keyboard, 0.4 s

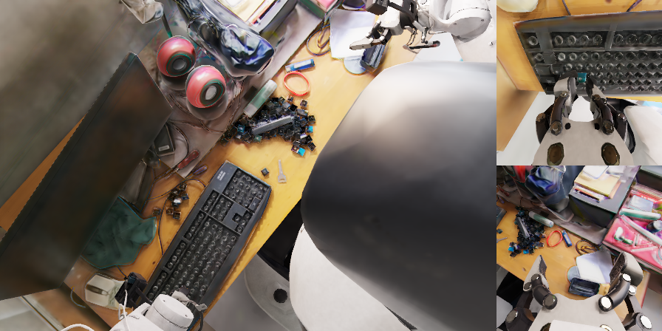R 245 841 468, -80 57 18, 21 -1 98, 120. L -168 969 -175, -6 100 3, 53 1 85, 16. Camera 1008, 0 99 15, 100 0 0

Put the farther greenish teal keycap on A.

L> d19 r29 w27 k1 q1 l1 z6
